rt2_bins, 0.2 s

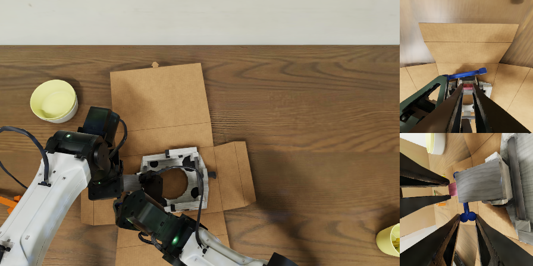R 265 189 57, 33 70 -63, -5 -66 -75, 27. L 315 203 88, 1 1 -100, 99 14 1, 17. Camera 151 3 818, 37 0 -93, 1 -100 0

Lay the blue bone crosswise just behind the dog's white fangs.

0 129 128 128 128 127 128 255 128 128 128 128 128 128 255
